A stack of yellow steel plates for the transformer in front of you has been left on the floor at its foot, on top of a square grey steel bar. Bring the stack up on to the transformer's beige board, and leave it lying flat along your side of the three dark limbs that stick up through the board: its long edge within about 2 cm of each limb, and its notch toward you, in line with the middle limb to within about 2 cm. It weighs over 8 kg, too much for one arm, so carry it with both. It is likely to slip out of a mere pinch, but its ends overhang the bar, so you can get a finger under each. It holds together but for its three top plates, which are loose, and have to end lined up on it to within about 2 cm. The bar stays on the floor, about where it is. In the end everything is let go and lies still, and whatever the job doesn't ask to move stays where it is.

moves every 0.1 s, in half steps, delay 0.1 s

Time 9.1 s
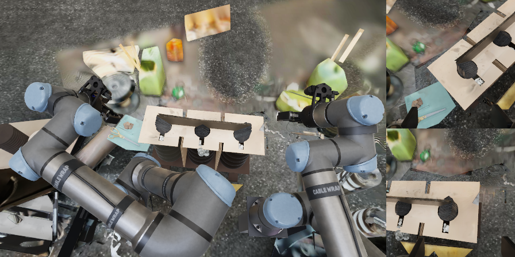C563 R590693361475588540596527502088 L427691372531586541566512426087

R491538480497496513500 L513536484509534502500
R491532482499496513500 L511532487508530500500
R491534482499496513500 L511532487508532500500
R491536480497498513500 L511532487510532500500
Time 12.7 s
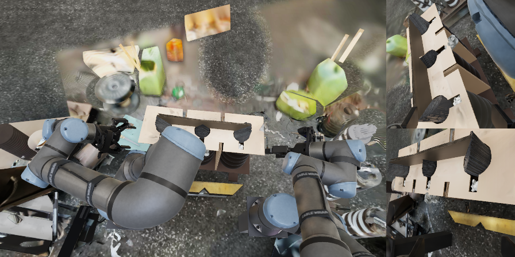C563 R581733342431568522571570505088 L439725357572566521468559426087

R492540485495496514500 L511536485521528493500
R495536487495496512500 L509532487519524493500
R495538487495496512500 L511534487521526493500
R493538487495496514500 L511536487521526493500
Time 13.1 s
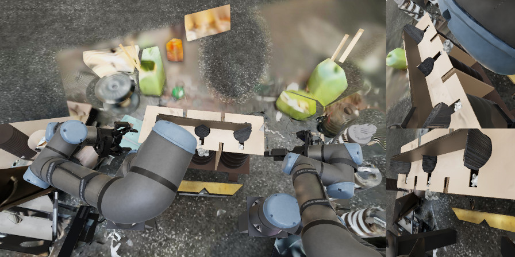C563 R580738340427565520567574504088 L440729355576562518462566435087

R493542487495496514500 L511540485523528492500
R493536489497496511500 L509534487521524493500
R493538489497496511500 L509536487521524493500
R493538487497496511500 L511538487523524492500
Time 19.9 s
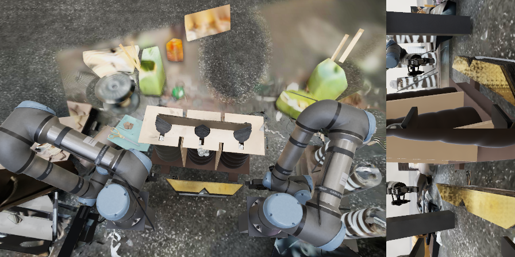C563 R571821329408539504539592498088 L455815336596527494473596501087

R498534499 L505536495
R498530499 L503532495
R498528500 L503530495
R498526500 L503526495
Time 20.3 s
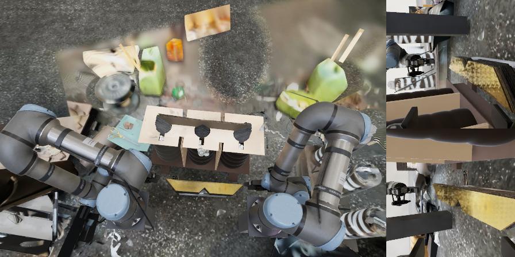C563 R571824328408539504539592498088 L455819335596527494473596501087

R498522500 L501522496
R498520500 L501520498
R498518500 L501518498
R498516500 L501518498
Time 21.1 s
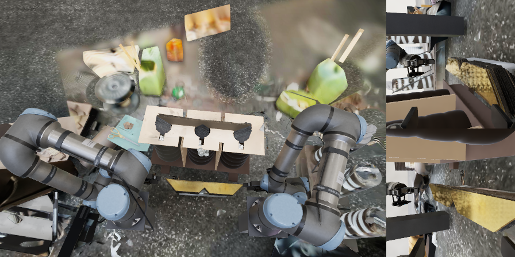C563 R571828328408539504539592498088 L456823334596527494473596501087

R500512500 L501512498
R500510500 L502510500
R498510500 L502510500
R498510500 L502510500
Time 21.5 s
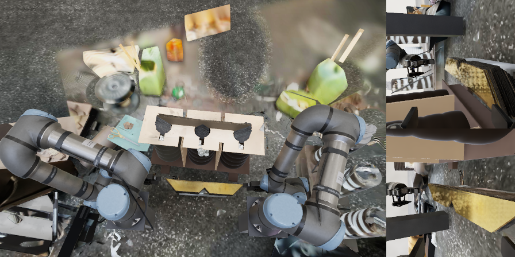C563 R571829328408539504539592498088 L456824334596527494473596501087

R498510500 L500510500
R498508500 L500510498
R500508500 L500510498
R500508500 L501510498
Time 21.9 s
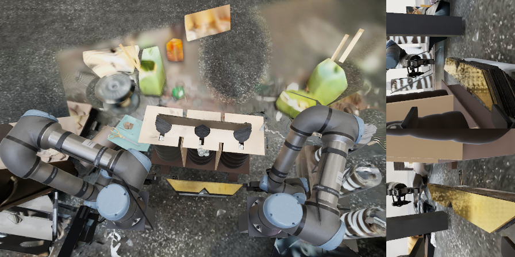C563 R570831328408539504539592498088 L456825334596527494473596501087

R500508500 L501510498
R500510500 L502510500
R500508500 L502508500
R500506500 L500506500
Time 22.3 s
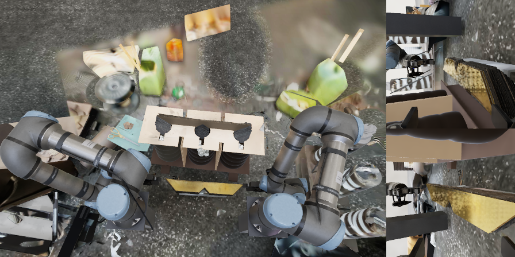C563 R570831328408539504539592498088 L456826334596527494473596501087

R500504500
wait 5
R500508500 L502510500500500498500
R498516500 L504520499499498496500
R499524502498498500500 L506528500499498494500
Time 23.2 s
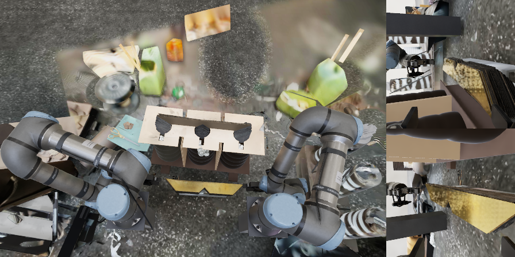C563 R570832328408539504539592498088 L456828334596527494473596501087

R499530502 L508534500496498493500
R499532502 L508536500496498491500
R498534500 L509538502496496491500
R498534500 L509540502496496491500
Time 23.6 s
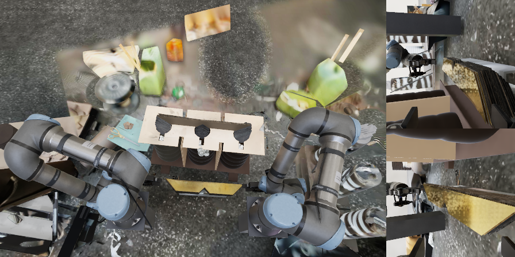C563 R570836329408539503539592498088 L457832334597524495476597500087

R498534500496500501500 L509540502496496491500
R498534500 L509540502496496491500
R498534500 L509540502496498491500
R498534500 L509540502496498491500
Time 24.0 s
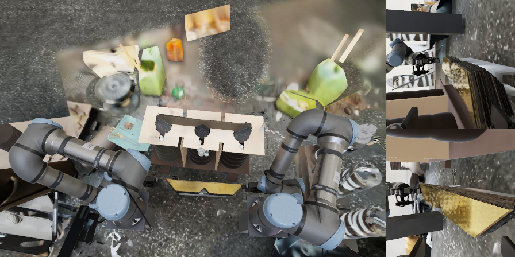C563 R570840329408539503539592497088 L458837334598521496479598498087

R498534500 L508540500496498491500
R498534500 L510540500496498491500
R498534500 L510540500496496491500
R498534500498500500500 L509540502496496491500
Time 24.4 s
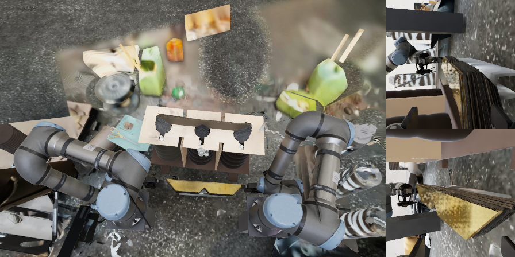C563 R570844329408539503539592497088 L459842334599517496483598496087

R498534500 L509540502496496491500
R498534500 L509540502496496491500
R498534500497500503500 L509540502496498491500
R498534500 L509540502496498491500
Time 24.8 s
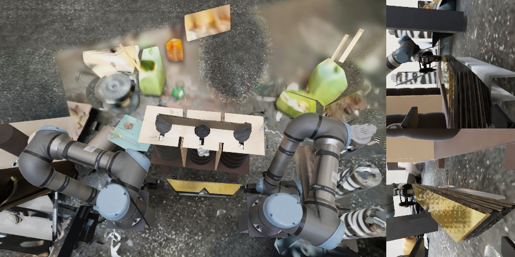C563 R570848329408539503538592496088 L460847334599513497487599495087

R498534500 L511540501496498491500
R498534500 L513538501496498491500
R498534500 L516536500496498493500
R494534501499498502500 L525530500498498492500
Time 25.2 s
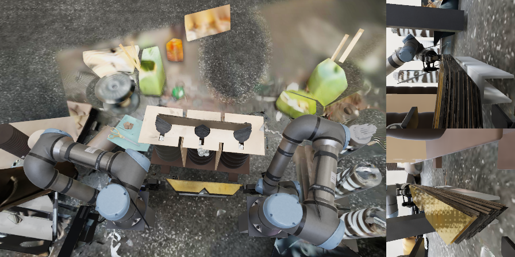C563 R570853329407538502538593495088 L461852334600509498490599493087

R492534502 L529526499499498494500
R492526502 L525518500
R488520501499500504500 L527512500
R486516501498500507500 L527508500
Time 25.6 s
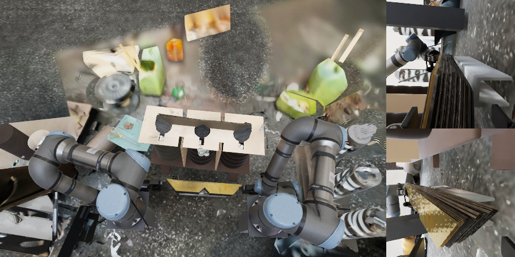C563 R569857329407537502537593495088 L465855334600507499493599492087

R484512500498500509500 L524506498
R484510500498500509500 L524504498
R482506500500500510500 L524502498
R482504500500500510500 L524500498
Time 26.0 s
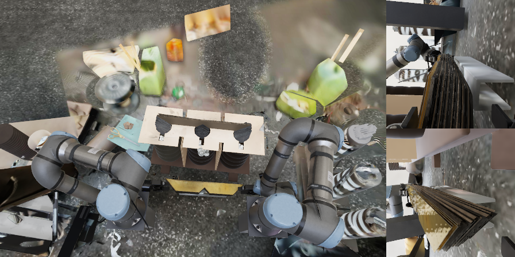C563 R567858329406534502534594495088 L467856334600507499493599492087

R484504500500500508500 L522500499
R484502500500500508500 L522500499
R485502500500500508500 L520500499
R486502501500500506500 L518498500
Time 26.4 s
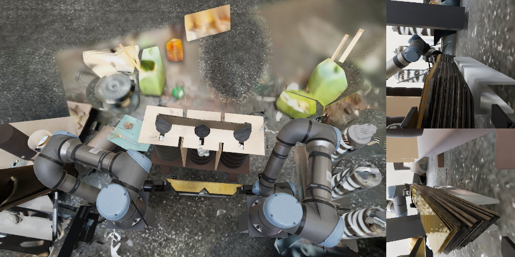C563 R565858329405530502530595495088 L470856334600507499493599492087

R488502501500500506500 L516498500
R488502501 L515498500
R490500500500500506500 L514498499
R492500500 L512498499
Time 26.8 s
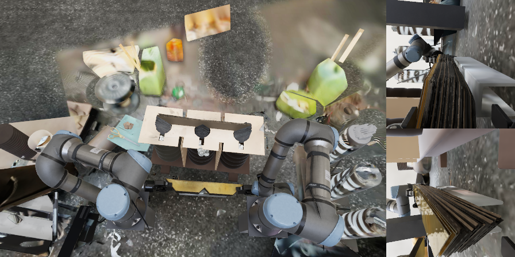C563 R564858330404528502528596495088 L472856334600507499493599492087

R492500500 L510498500
R492500500 L510498500
R492500500499500504500 L510498500
R492500500 L510498500
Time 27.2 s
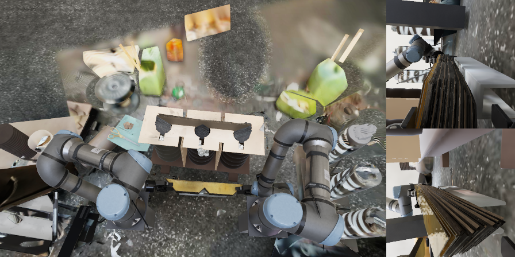C563 R563858330404526502526596495088 L473856334600507499493599492087

R494500500 L510498500
R494500500 L510498500
R494502500501500504500 L510498500
R494502500 L510498500
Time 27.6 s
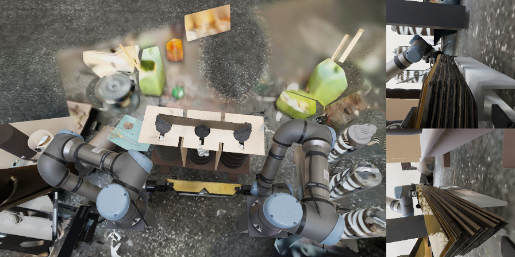C563 R562859330403525502525597495088 L474856334600507499493599492087

R492502500 L510498500
R492500500499500504500 L510498500
R494500500 L508500500
R496500501 L506498500
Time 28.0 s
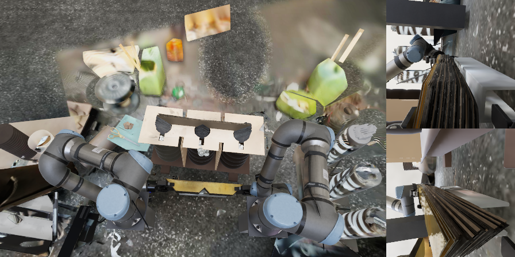C563 R561859330403524502523597495088 L475856334600507499493599492087

L504498499
hold
hold
hold
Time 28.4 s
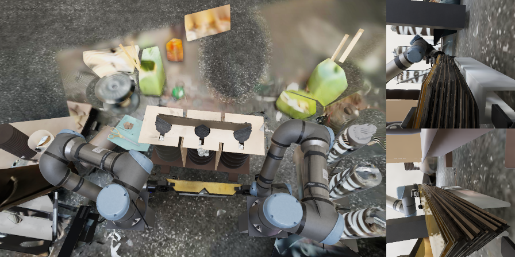C563 R561859330403523502523597495088 L475856334600507499493599492087

hold
R500500498500500500460 L500498500498500499460
R500500500500500500460 L500500500500500498460
R500500500500500500460 L500500500500500498460
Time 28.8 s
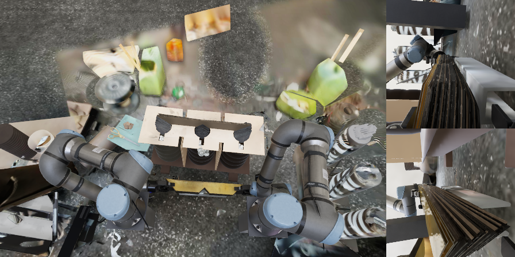C563 R561859330403523502523597495083 L475856334600507499493599492083

hold
R500500500500500500460 L502498501500498498460
R500500498500500500460 L502498501500500500460
R500500498500500500460 L502498501500500500460
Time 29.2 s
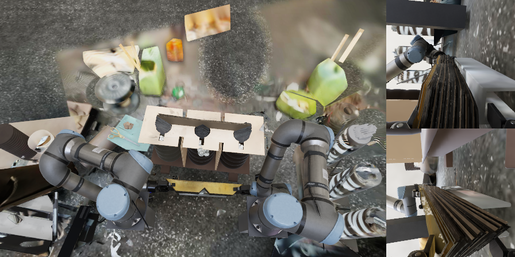C563 R561859330403523502522597495066 L475856334600507499493599492079

R500500498500500500460
hold
hold
hold
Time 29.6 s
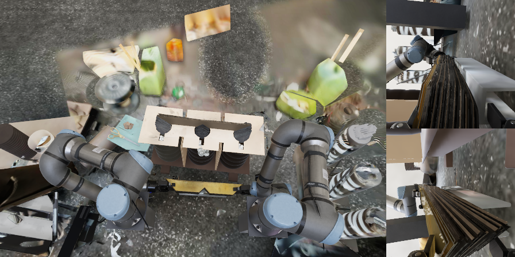C563 R561859330403523502522597495066 L475856334600507499493599492079

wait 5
R500498498 L500496502
R500496498 L500494502
R500494498 L500492502
R500492498 L500490500
R500490498 L500488500
R500490500 L500486500
R500486502 L502484500
R501486504 L502482500
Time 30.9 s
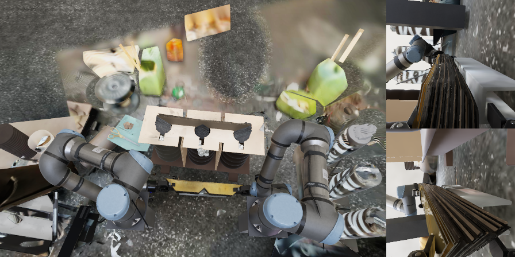C563 R561858329403523502523597494066 L475856334600507499493599492079

R501482504 L502480501
R501480504 L502478501
R501476506 L502472501
R504472507 L505470503
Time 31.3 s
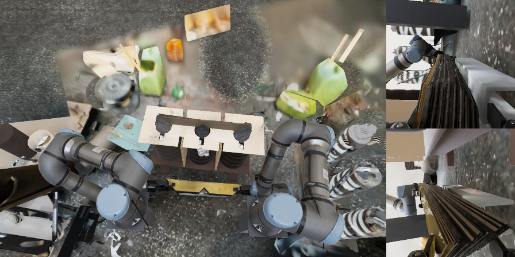C563 R561857329403523502523597494066 L475854334600507499493599492079

R506466509 L506462507
R507462511 L508458508
R509458512 L511454512
R510454514502502500490 L512450514
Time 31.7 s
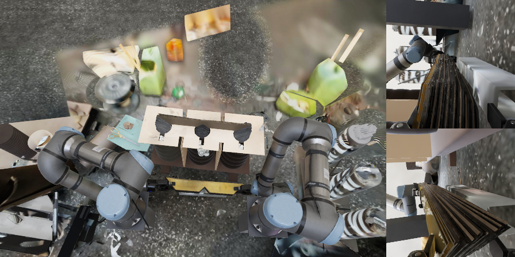C563 R561853330403523502523597494066 L476850335600507499493599492079

R512452514 L512448516
R512454514 L512450516
R512454514 L514450515
R512454514502502500490 L514448515500502498490
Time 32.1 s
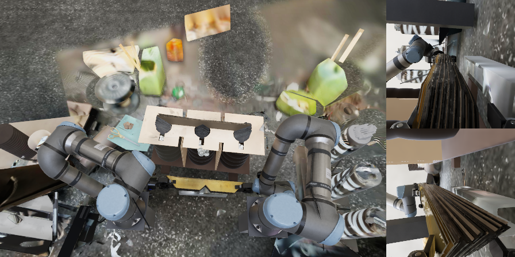C563 R562848331403523502523597494066 L477846336600508499492599493079

R512452514 L514448515
R512454514 L512450514
R509454512502502501490 L511448512
R509452512 L511448512
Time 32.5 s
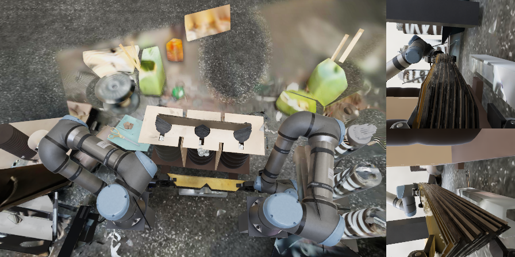C563 R564842332403523503523597495066 L478840338600508498492599493079

R509450512502504501490 L511446510500502498490
R509452510 L511448510
R508452508 L510446508
R506450509 L508446508
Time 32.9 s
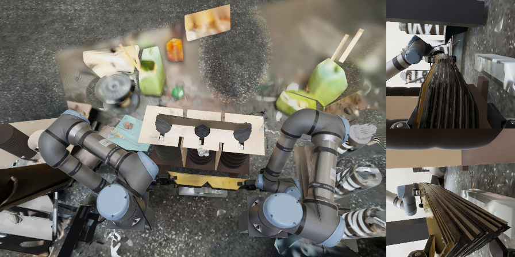C563 R565838333403522504522597495066 L479836339600508497492599493079

R506450509 L508444506
R506452507 L508448506500502498490
R503452505 L507446504
R503450505502502500490 L505446505
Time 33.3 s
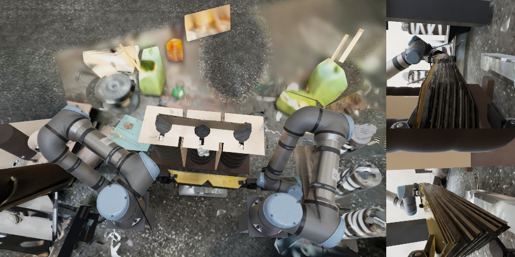C563 R565832334403522504522597495066 L480830341600508497492599494079

R503448503 L505444503
R503452503 L505446503
R503450503 L504446501501500498490
R502450501 L504446501
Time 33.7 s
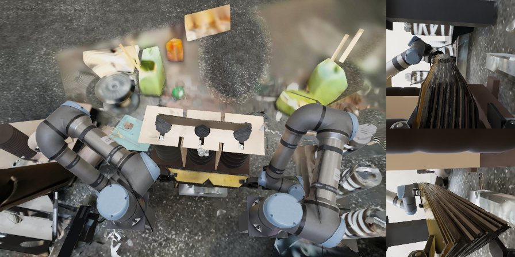C563 R565826334403523504522597495066 L480824341600508496492600494079

R502448501502502500490 L504444501
R500452500 L504448501
R500450500 L502446501500502498490
R500450500 L502446501
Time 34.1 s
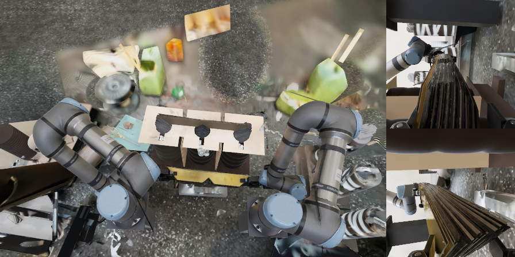C563 R565821334403523505523597496066 L480819341600508496492600495079

R500448502502504500490 L504444501
R500452502 L504446499
R500450502 L504446499
R500450502 L504446499
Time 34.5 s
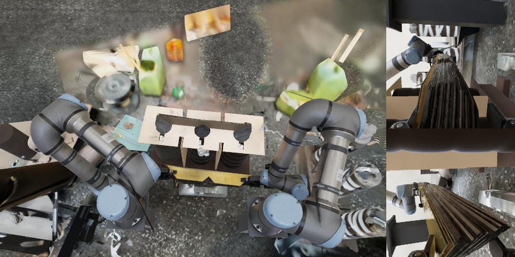C563 R565816333403523506523597496066 L480813341600508495492600495079

R500448502 L504444499500502498490
R500450502 L504446499
R500450502 L504446499
R500450502 L504446499
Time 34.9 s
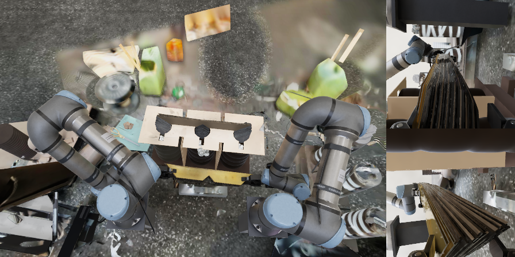C563 R565811333403523506523597496066 L480809342600508495492600495079

R500448500502504501490 L504444499
R500452500 L504448499
R500450500 L504446499500502498490
R500448502 L504446501
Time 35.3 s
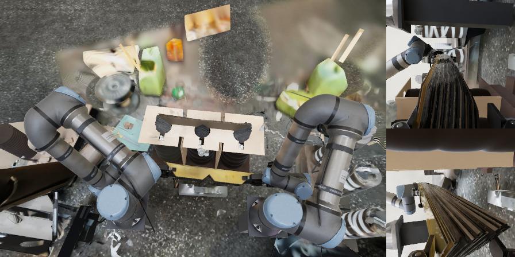C563 R565806333403523507523597496066 L480803342600508494492600496079

R500448502 L504444501
R500450502 L504448501
R500450502 L504446499
R500450500 L504446499501502498490
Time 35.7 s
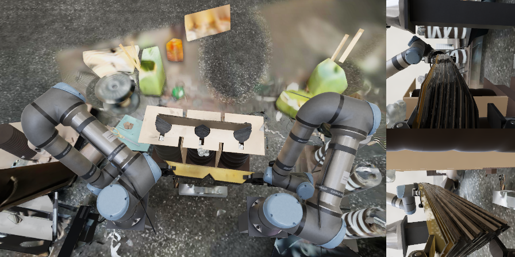C563 R565799333403523507522597496066 L480797342600508494492600496079

R500448500 L504444499
R500452500502502500490 L504448499
R500450500 L504448499
R500450500 L506446499
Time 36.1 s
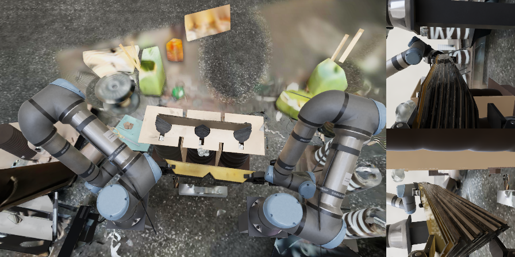C563 R565795333403523507523597496066 L480792342599508493492600497079

R500448502 L506446499
R500452502502504500490 L506448499
R500450502 L506448499
R500450500 L504446499
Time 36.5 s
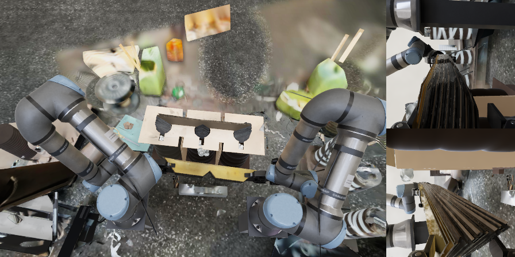C563 R565788332403523508523597497066 L480786342599508493492600497079

R500448500 L504444499
R500452500 L504448499
R500450502 L506448499500502498490
R500450502 L506446499
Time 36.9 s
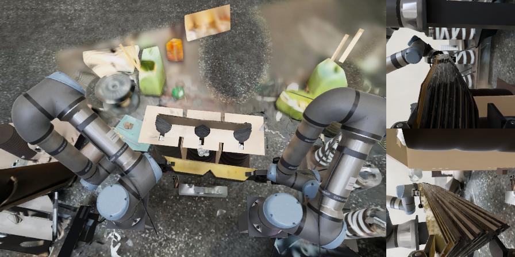C563 R565784332403523509523597497066 L480781342599508493492600497079

R500448502 L506446499
R500452502 L505448497
R500452502 L505448497
R500452500 L505448497
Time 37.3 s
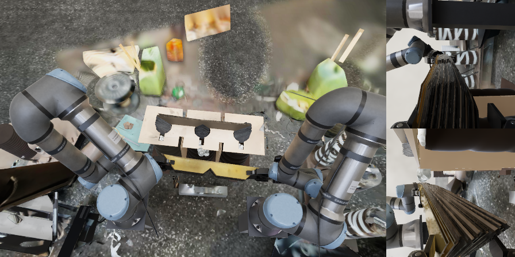C563 R565778332403523509523597497066 L480776343599508492492600498079

R500450500 L505446497
R500454500 L505450497
R500452502 L505448497
R500452502 L505448497
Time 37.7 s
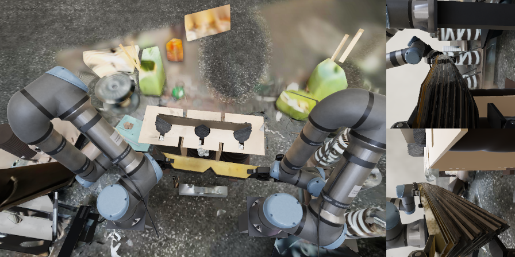C563 R565772332403523509523597497066 L480770343599508492492600498079

R500450502 L505446497
R500454502 L505450497
R499452502 L504448499
R497452505 L502448500
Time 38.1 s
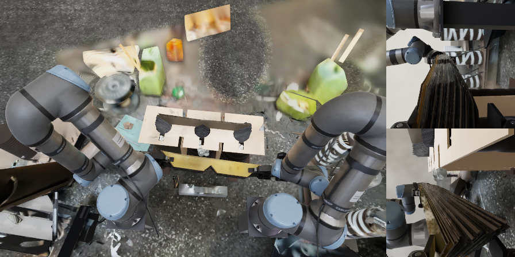C563 R565767332403523509523597497066 L480765343599508492492600498079

R496450507 L500446502
R496454507 L500450502
R493456514 L496454509
R488460519 L493456514
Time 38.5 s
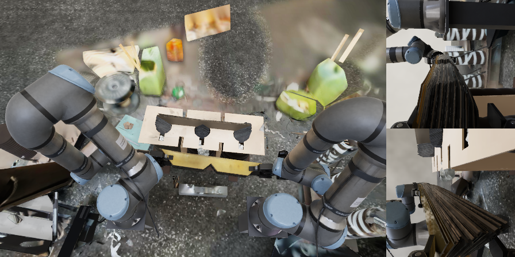C563 R565761333403523509523597497066 L479759343599508492492600498079

R485460524 L490456519
R485464524 L490462519
R481472530 L487468524
R477478532 L484474527
